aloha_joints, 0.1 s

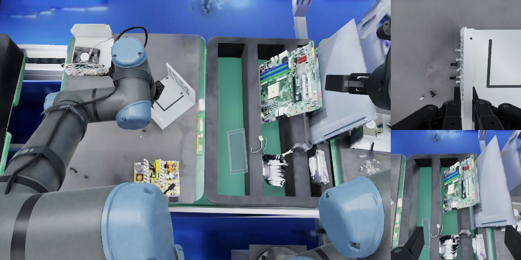R joints -73 -54 -111 -77 81 16, 374 -295 444, 48 -1 -87, -3 -100 0, 88. L joints -83 -100 -122 -47 90 -36, 475 153 71, 0 0 -100, 68 -74 0, 12. Camera 90 2 992, 32 1 -95, 1 -100 0
[-1.451, -1.748, -2.138, -0.829, 1.574, -0.636, 0.13, -1.270, -0.945, -1.934, -1.350, 1.418, 0.274, 1.00]

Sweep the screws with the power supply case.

[-1.424, -1.722, -2.170, -0.823, 1.576, -0.609, 0.13, -1.270, -0.945, -1.934, -1.350, 1.418, 0.274, 1.00]
